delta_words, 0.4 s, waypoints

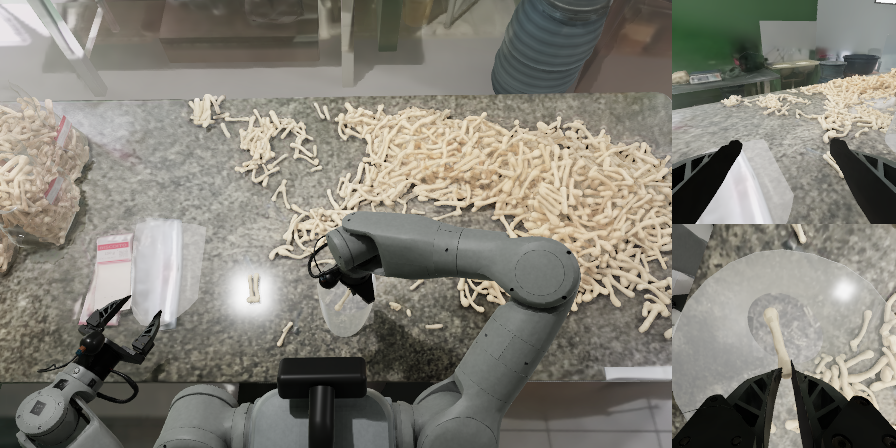R 14 1044 342, -3 100 -2, -46 0 89, 13. L -437 969 278, 39 26 88, 91 3 -41, 82. Camera 1195, -2 90 44, 100 2 0

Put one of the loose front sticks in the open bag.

R left 1 down 19 near 2 tipaway 0 close 2
